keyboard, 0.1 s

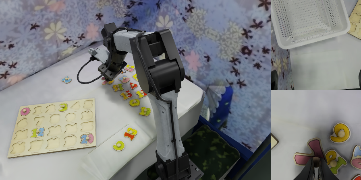R -113 630 644, -32 93 20, 56 1 83, 9. L -455 394 154, -30 88 38, 79 0 61, 98. Camera 707, 0 74 67, 100 0 0

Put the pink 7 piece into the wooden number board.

R> a7 s4 q1 x9
